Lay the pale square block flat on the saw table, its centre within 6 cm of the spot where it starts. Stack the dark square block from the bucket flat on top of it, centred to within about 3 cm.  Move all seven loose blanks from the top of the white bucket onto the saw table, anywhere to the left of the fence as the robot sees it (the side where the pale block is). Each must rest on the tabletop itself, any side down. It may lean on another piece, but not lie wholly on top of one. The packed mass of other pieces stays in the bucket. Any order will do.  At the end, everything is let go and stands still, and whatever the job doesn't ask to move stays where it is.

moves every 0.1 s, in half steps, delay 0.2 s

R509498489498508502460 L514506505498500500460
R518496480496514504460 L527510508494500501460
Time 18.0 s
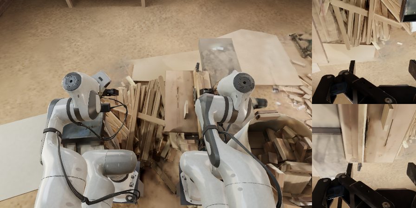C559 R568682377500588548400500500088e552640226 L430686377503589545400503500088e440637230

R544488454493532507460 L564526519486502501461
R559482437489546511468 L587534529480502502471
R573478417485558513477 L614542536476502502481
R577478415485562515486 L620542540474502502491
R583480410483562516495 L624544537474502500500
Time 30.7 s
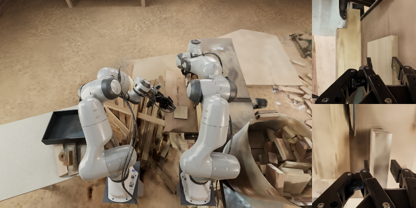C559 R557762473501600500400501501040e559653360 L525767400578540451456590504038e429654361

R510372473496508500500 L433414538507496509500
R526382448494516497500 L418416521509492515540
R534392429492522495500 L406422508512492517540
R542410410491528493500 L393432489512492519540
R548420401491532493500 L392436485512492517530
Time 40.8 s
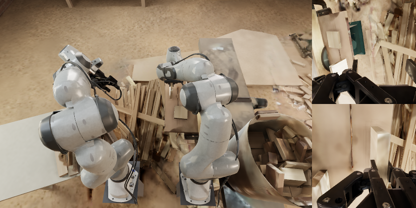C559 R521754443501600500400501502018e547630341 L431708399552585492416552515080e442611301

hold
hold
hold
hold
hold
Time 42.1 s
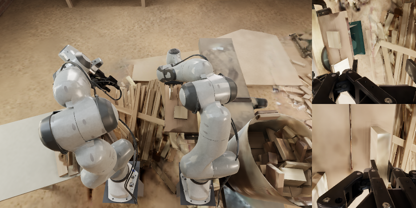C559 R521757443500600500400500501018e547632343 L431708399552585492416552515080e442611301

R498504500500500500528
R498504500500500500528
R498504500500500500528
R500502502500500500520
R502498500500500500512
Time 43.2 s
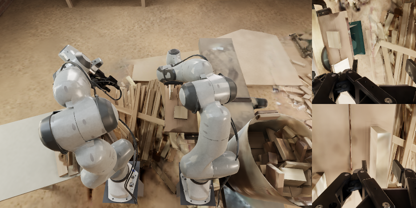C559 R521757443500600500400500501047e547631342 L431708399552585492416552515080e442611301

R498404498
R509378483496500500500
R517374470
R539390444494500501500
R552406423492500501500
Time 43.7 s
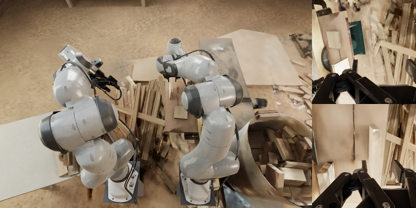C559 R523731441501600499400501501047e548623330 L431708399552585492416552515080e442611301

R566434404490500501500
R571446397492498503500
R573456393490498501500
R573454393490500501500
R569452396490500501500
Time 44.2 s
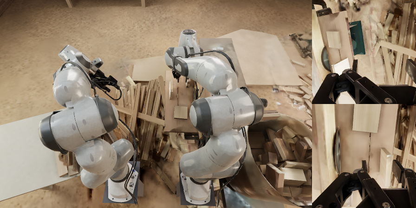C559 R538713420501600492400501500047e552614310 L431708399552585492416552515080e442611301

R571454395492500501500
R573454393490498501500
R573452395490498501500
R575452397490500499500
R575454395492498499500
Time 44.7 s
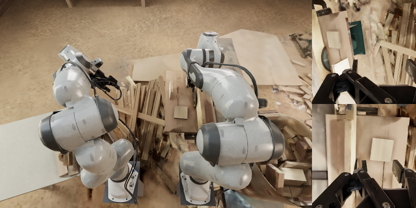C559 R559699389500598481400500500047e554611284 L431708399552585492416552515080e442611301

R573454395490498499500
R575452395490500501500
R575452397490500499500
R575454397490498499500
R573460393490498499500
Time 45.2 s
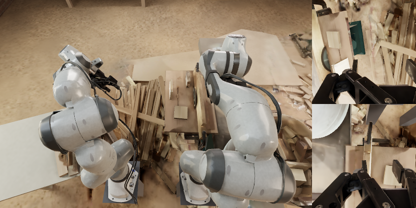C559 R576688365500596474400500499047e554614266 L431708399552585492416552515080e442611301

R577464393488498499500
R579472391488498499500
R579476391486498499500
R579486391486498499500
R581490391486498499500
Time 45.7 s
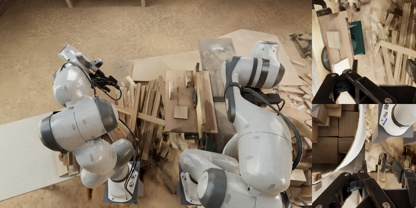C559 R598678333501593462400500498047e551620251 L431708399552585492416552515080e442611301

R581498391484498499500
R581504389484498499500
R579514389482498500500
R579520389484498499500
R562538402488498499500
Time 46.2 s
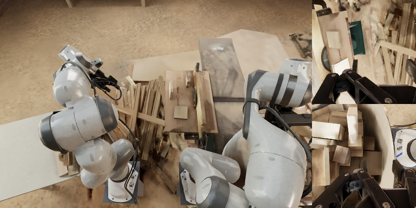C559 R617677307501587450400500497047e549623245 L431708399552585492416552515080e442611301

R547554418492498499500
R524552450
R512538473
R503512494
R502504498
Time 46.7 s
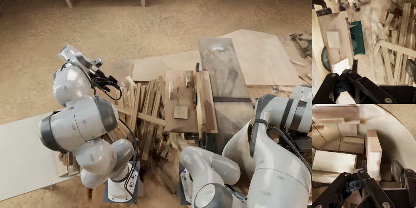C559 R628687286501582443400499496047e547627240 L431708399552585492416552515080e442611301

hold
hold
R503514490
R504528480
R503544468500500498500
R503546466
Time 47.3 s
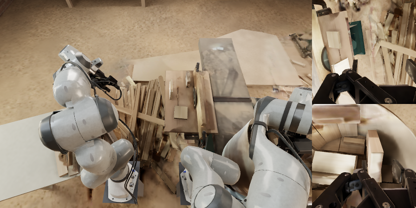C559 R629691284501582443400499496047e546629238 L431708399552585492416552515080e442611301

R504540472
R504532478
R503514490500500498460
R502504498500500498460
R500498502500500500460
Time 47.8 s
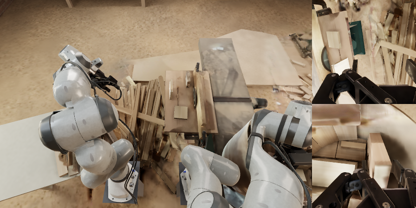C559 R629700278502582443400500496044e543632235 L431708399552585492416552515080e442611301

R500500500500500500466
R500500500500500500475
R500500500500500500476
R500500500500500500476
R500486502500500500476
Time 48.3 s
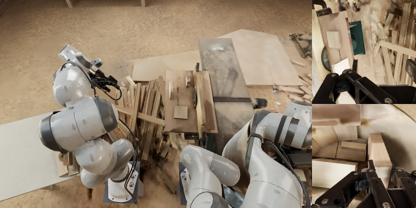C559 R629700278503582443400501496024e543632235 L431708399552585492416552515080e442611301

R501472506
R499446510500498502490
R499430514
R499402516503492506490
R500384518507486509490
R494372525509482509490
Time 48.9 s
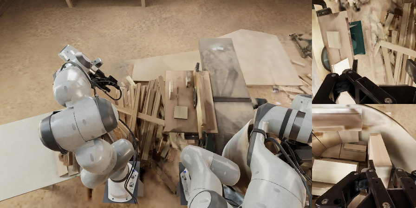C559 R630686280503583444400499493024e544631236 L431708399552585492416552515080e442611301

R491374533509480511490
R477400560509474513490
R465424581513472515490
R451464603513470515490
R444484613514470517490
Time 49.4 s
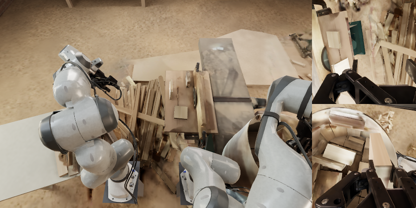C559 R626660291506588452404492474024e548627240 L431708399552585492416552515080e442611301

R440498620514470517490
R442498621516468517490
R442500617516468517490
R442504617515470515490
R442512617513474515490
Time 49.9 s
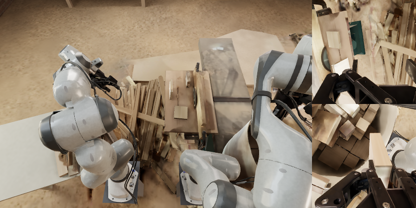C559 R612656321504594466418484445024e555623246 L431708399552585492416552515080e442611301

R442518617513474513490
R444526615511476513490
R444530615511476511490
R444536613511478511490
R446542613511482511490
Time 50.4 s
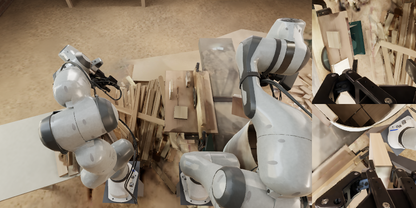C559 R595662354499598479439483423024e562617258 L431708399552585492416552515080e442611301

R447550609509484509490
R449556609507484509490
R447556609507484509490
R449556609509484509490
R449554609509484507490
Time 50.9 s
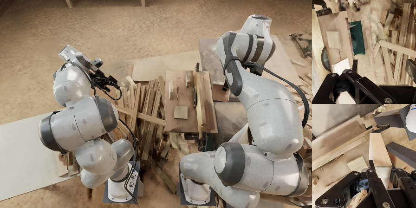C559 R580676383493599486454484413024e563613275 L431708399552585492416552515080e442611301

R447556607509484507490
R447554609507484509490
R447554609507484509490
R449554609507484509490
R447554609509486507490
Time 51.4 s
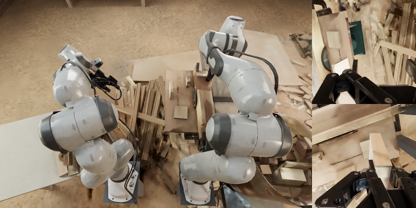C559 R568690408489599491467488406024e561612295 L431708399552585492416552515080e442611301

R449554609509486509490
R447554609509484509490
R447554609507484509490
R447554611507484507490
R449558607507484507490
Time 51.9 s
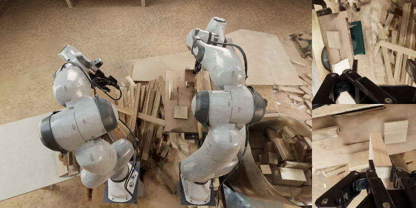C559 R554705436482598496482493402024e554618320 L431708399552585492416552515080e442611301

R451566605507486507490
R458584590507488507490
R463594582507488507490
R473610559505492506490
R480616546502494504490
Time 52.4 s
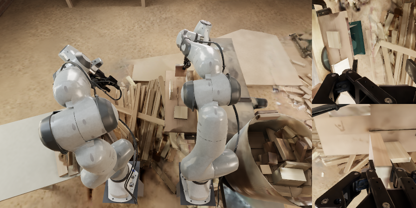C559 R541725461477597499495498400024e549633344 L431708399552585492416552515080e442611301

R488612525
R493600515
R498564504
R498538502
R498510502
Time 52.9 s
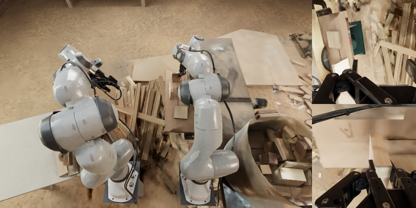C559 R537755469475597499499499400024e548648356 L431708399552585492416552515080e442611301

hold
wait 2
R500504502
R500510502
R500514500
R500514500502500502490
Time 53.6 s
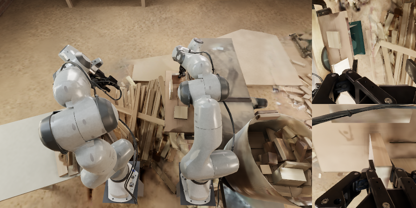C559 R537757469475597499499499400024e548649358 L431708399552585492416552515080e442611301

R500510500
R500508500
hold
hold
R500500502500500500522
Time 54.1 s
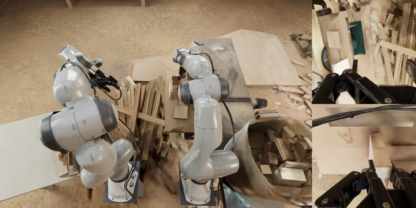C559 R537760469474597500499500400024e548650358 L431708399552585492416552515080e442611301

R500500502500500500522
R500500500500500500522
R500502498500500500515
R502502498500500500507
R500500500
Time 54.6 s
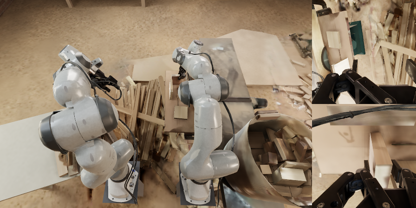C559 R537760469474597500499500400046e548650358 L431708399552585492416552515080e442611301

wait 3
R504486500
R508472499
R512432497
R512406497
R517380486498506498500
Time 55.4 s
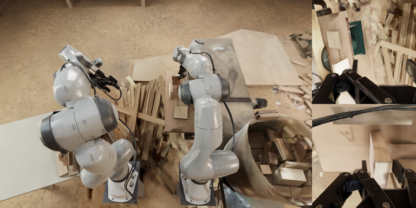C559 R538755469474596501499501400047e549648356 L431708399552585492416552515080e442611301

R520376478496514498500
R538384455494528499500
R551394439494538499500
R567416420492550499500
R571428414492560499500
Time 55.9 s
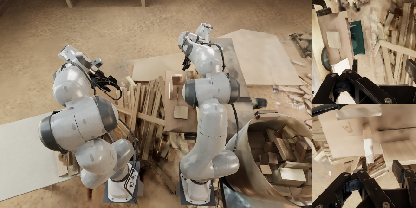C559 R546722462474596503480498402047e552632343 L431708399552585492416552515080e442611301

R573438411492564497500
R571438414492564497500
R569438416492564497500
R571438418492564497500
R571440416492564499500
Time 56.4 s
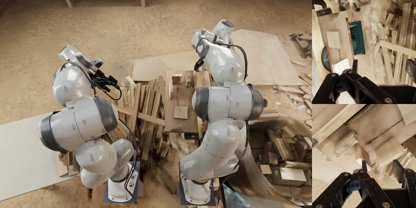C559 R563705443478597509433491426047e556618321 L431708399552585492416552515080e442611301

R569438416490564499500
R573438413490562499500
R575438413490562497500
R578444409492560497500
R582450405492558497500
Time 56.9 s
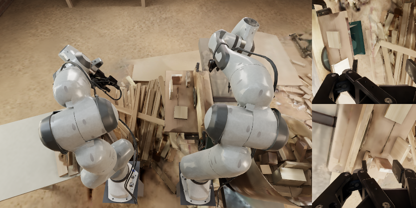C559 R582689422484598513403487478047e561612297 L431708399552585492416552515080e442611301

R584460400492554499520
R584466400492552499520
R586476400492548499517
R588484400492544499508
R589494398494542499500
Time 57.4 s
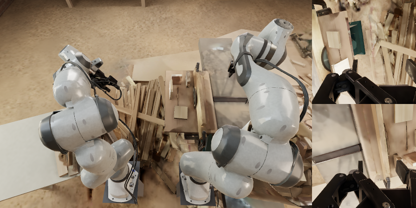C559 R606676394492599512407488535066e562612277 L431708399552585492416552515080e442611301

R587500398494540497500
R585504398494540497500
R587506398494540499500
R589506398494538501500
R587506398494538499500
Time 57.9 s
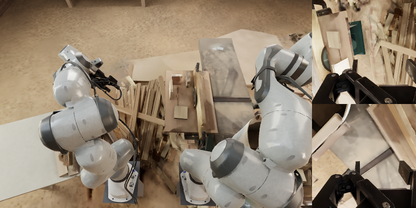C559 R627676370496600509424491565066e559614267 L431708399552585492416552515080e442611301

R588504400494538499500
R588504400494538499500
R589504398492540499500
R590506400492540499500
R588506402492538501500
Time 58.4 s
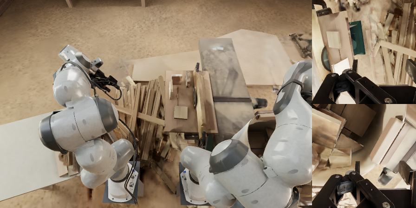C559 R651677343499600506453494588066e558614265 L431708399552585492416552515080e442611301

R592504400494536501500
R581514411494532499500
R570526424494528499500
R541534458496516500500
R522530480498506500500
